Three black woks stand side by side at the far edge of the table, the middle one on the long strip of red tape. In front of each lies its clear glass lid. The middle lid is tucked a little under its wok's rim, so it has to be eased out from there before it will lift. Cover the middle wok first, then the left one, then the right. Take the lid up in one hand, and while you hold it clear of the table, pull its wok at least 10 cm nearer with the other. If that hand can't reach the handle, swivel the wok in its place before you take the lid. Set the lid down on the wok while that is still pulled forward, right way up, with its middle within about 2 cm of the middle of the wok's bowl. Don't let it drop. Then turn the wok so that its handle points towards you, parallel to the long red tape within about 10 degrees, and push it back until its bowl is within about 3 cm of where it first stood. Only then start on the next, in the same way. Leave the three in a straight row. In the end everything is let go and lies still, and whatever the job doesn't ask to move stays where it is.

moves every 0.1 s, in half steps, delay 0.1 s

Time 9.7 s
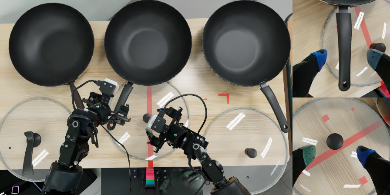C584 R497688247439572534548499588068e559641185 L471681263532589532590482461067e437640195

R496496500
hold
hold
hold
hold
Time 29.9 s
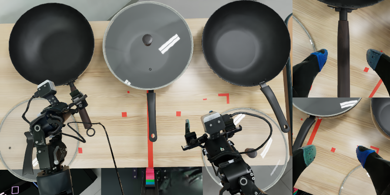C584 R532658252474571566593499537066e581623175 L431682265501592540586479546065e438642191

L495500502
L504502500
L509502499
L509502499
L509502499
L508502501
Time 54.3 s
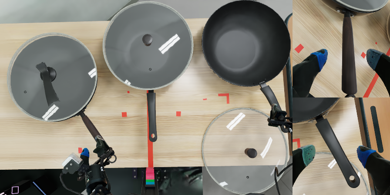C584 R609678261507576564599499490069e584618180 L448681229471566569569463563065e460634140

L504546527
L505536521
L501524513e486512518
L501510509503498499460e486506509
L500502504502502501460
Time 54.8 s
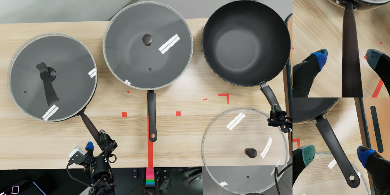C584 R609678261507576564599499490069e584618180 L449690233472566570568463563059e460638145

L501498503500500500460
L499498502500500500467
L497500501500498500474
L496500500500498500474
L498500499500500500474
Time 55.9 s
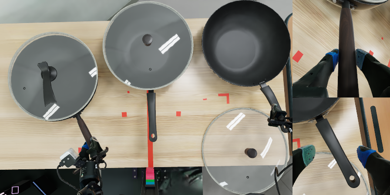C584 R609678261507576564599499490069e584618180 L443690229483566574576461552027e450634141

L428498470501528503490
L425498473500528504490
L423500476500526504490
L423500476499526504490
L420500479499526504490
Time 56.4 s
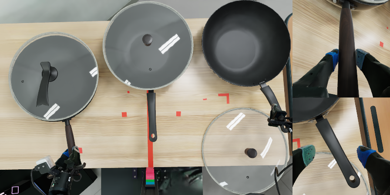C584 R609678261507576564599499490069e584618180 L427690222503565576586460531026e435626139

L419500483499526504490
L423498489500524504490
L426498490501522503490
L446486496503514503490
L462472498506508502490e470470512
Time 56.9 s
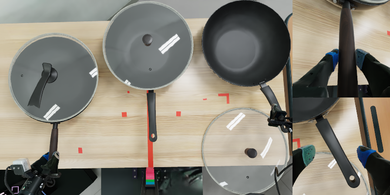C584 R609678261507576564599499490069e584618180 L412690218520565573592461510027e423621145

L479472515506502500490e474476511
L489476534508500501490
L495484552508498501490
L493478572511498500490
L491472589513498499490
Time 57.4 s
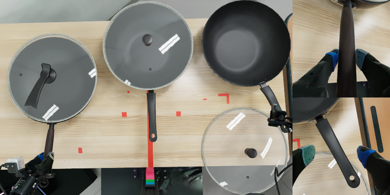C584 R609678260507576564599499490069e584618180 L408690220521569570592463509027e419618148

L494472592515498500490
L494472592515498500490
L496472591513498499490
L495474588513498499490
L495474588513498499490
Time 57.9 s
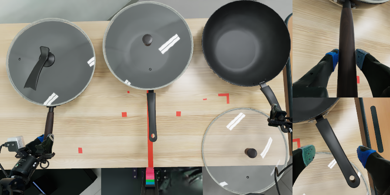C584 R609678260507576564600499490069e584618180 L407689236520568570592463509027e417624158

L496474582512498498490
L497474574512498498490
L499476558513498499490
L501476548513498499490
L500476543512500498490
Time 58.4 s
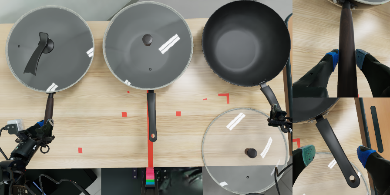C584 R609678260507576564600499490069e584618180 L407689248520568571592463510027e417628168

L501480535512500498490
L501486524511498500490
L502492518509500499490
L500496515507500498490
L502502512
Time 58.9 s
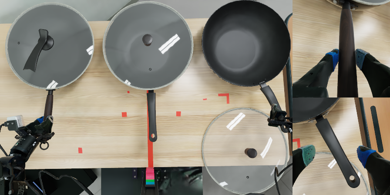C584 R609678260507576564600499490069e584618180 L406689250520567571593463509027e417629170

L505502510
L505502509503500499490
L507508505
L507506505
L507506503
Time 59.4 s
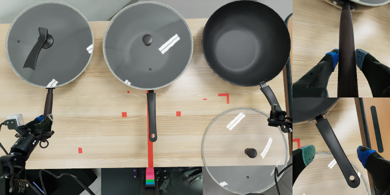C584 R609678260507576564600499490069e584618181 L406690252520566573592463508027e418629171

L506504500
L506504500
L506504500
L506504500
L506504500
L506504500
L506504500
L506504500
L506504500
L506504500
L506504500
R499530504502502501500 L506504500500500500520
R495560507 L506504500500500500520
R493556506501504503500 L506504500498502499517
R475530499502506501500
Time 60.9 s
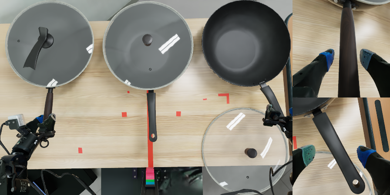C584 R608686260506578563599500490069e582621182 L406691252519566573592462510044e418630172

R455516493505506498500
R449516488
R436512488501500503500 L498482495500500500521
R427504489502504501500 L495466491500500500521
R420500490503504503500 L488456491502500501512
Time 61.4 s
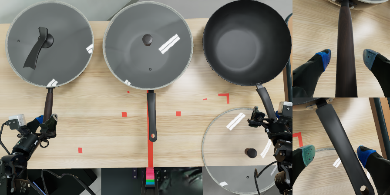C584 R599690258512577563599498484069e580624179 L407689251520566572592462509059e418629171

R416502495503504503500 L512458498502504501500
R417502498501504503500 L537466499501506503500
R418502500499504502500 L552466503501508503500
R419502505499504504500 L554470504501510503500
R417502508499504504500 L562474505502512501500e514512486
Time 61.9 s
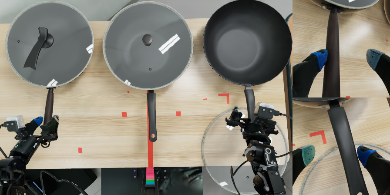C584 R581689258516576563598498478069e577628175 L413681251521566572593464506066e416626165

R419500515501504503500 L559480504502510501500e518518488
R422498523501504503500e459538516 L560482506502510501500
R424496528501504503500e453540522 L559482508501512503500
R426496531503506503500 L559484508501512503500
R430494537502506501500 L562488505501512503500
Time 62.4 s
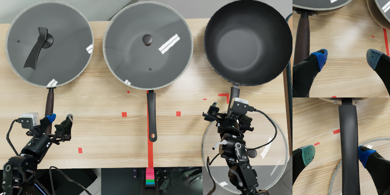C584 R564690262519576562596498473070e568636179 L427676252527566570594465497066e418627163

R430498541501504503500 L562486507502512501500
R436496543501504503500e438528538 L562486507502512501500
R441498546500506500500e431526539 L562486507503514503500
R440500548500508504500 L564486508503516503500
R448498550501508503500 L562486507501514503500
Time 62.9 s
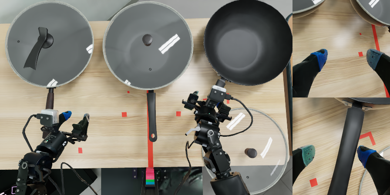C584 R547690272521576561595499468070e555642188 L441673253533566567594468486066e419629165

R463498539 L559488508501512503500
R473498530501504498500e450504523 L562490507502514501500
R498478506e474508496 L570490508504516501500
R510458485 L574492510503518503500
R522458483 L562492507501514503500
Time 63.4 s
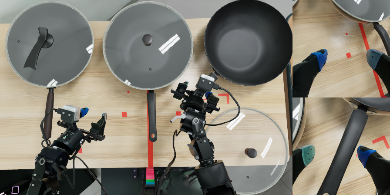C584 R540687278522577560594500466070e545643194 L457671255540566564592470474066e422633169

R534478464 L555494509501512503500
R541490445497502501500e506512440 L559498508501514503500
R547496441496504500500e498512435 L562498507502514501500
R542500441496506505500 L562500507501514503500
R543502440497506503500 L564502508503514503500
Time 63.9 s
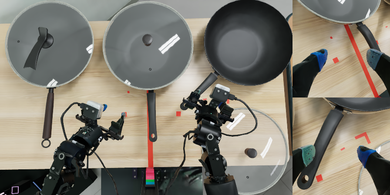C584 R549682269523577560593500464070e549645184 L472671256546567559588473462066e426637176

R549506440497506501500e498502439 L559500508501514503500
R547508441497504501500e490500438 L557506507501514503500
R545510436495506502500 L561506509503514503500
R545508440496506500500 L560508506501512503500
R548508444498506499500 L558508506499512502500
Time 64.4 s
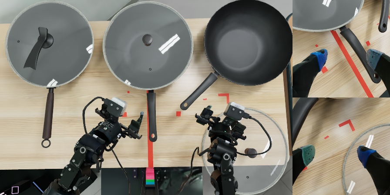C584 R559683255524579557592501461070e550644170 L487672258551567554584476451066e433641183

R549508442e498488445 L560510506500514504500
R549504446499504497500e496486449 L557510507500514504500
R549504446498506499500 L559510508501512503500
R550504444500506500500 L559512508501512503500
R550504444501506498500 L559512504501512503500
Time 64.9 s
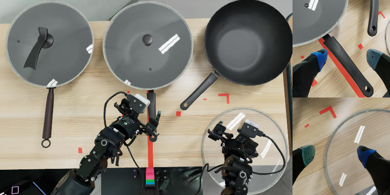C584 R569686242524581553591501458070e551641159 L501674259555568549579478442066e441643190

R552502445500506496500 L558510506501512503500
R552502445501504496500 L562510507501512503500
R551502447501504496500 L559510508501510503500
R548502450499504497500 L553510508501510503500
R543502457 L545508507501508503500
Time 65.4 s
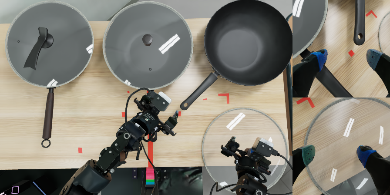C584 R579687228525582552589502455070e552636149 L516677260558569543573480434066e450643196

R538502463500504496500 L538506506502506501500
R532502468 L533504504
R527498476 L526506504499504502500
R519498484 L516502502e503490519
R516498487 L511500504e497490518
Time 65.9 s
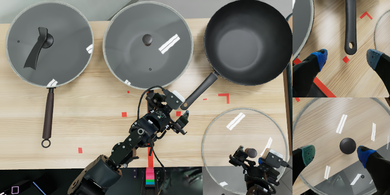C584 R585688221526582550588501453070e552632144 L525679261559570541570481431066e456642200

R515498489 L511502504502502501500
R518500486501502498500 L507506505
R518500488 L510504502
R518498488 L514498501500502500500
R518498488 L514498503e500490517
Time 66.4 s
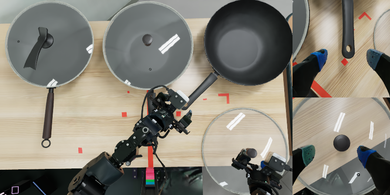C584 R587689218526583550588501453070e552631143 L527680261559570540569482430066e457641202

R514496492 L507500503e497492514
R510496497
R508496501 L497502503
R506496500
R506496500
R506496500
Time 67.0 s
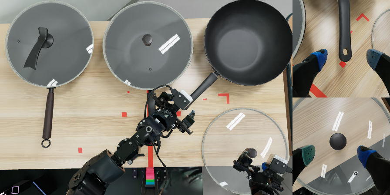C584 R588689217526583550588501453070e552630142 L529679261560570540568482429066e457640204

R506496500
R504498500
hold
hold
hold
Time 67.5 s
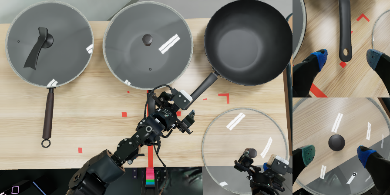C584 R589688217527582551588500453070e553630142 L529679261560570540568482429066e458640204

hold
R503518503 L504518501
R504536506 L509536504
R503548510 L514550501
R502552516 L522548500
R503540514 L514538501
R501528513 L509528499
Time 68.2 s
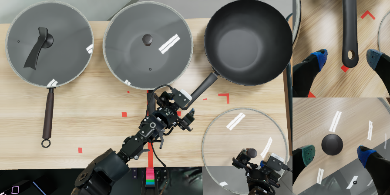C584 R591697217527582550588500452070e553633146 L531689263559570540569481430066e462639205

R500512511500500500460 L507510498502502501460
R497504507502500501460 L508502497502502501460e497494507
R497498507502500501460 L508498497501502498460e497496507
R500500504500502500464 L502498501502502501467
R499500504500500500467 L499498502502500501472
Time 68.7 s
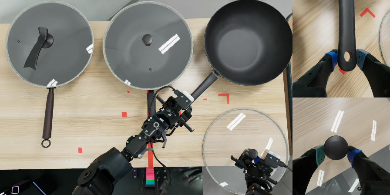C584 R591700218526582551588501453034e553634147 L533691262560570540568481430028e463639206

R499500504500500500467 L499498504502500501472
R499500502500500500467 L499500502500500500472
R501492503 L499500502
R499486502
R500470500
R501454503
R507432509506500496490
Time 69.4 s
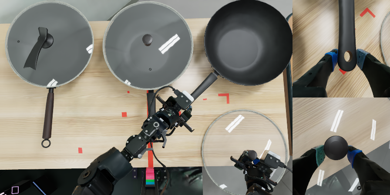C584 R589699217525584548588501452034e553633146 L532691262560570540568481429028e463639206

R510418517509498495490
R510412519509496495490 Le491492512
R509418516507496494490 Le490492513
R509440514505498493490
R508448514505496493490
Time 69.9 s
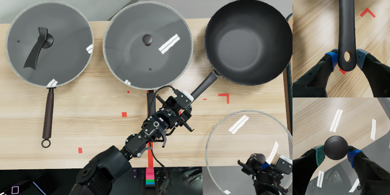C584 R590685217525584548587501451034e554630142 L532691262560570540568481429028e462638207

R504450512506496496490
R506448513507496494490
R509452514507496494490
R508464514505496493490
R506470511505498493490
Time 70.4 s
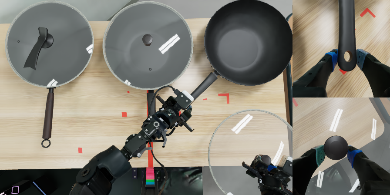C584 R590677217525584548587501451034e555628141 L532691262560570540568481429028e462638208

R505470510504496495490
R506468511504496495490
R508466512507496494490
R506466513507498494490 Le494494509
R506470511505498493490 Le494494509
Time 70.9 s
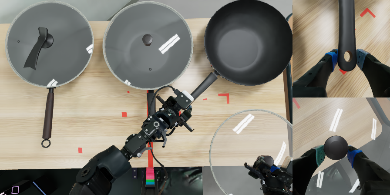C584 R590674217525584548587502451034e556627141 L532691262560570540568481430028e462637208

R505476510504496495490
R506480511505496493490
R506482511505496493490
R504482512505496493490
R504484512506496496490
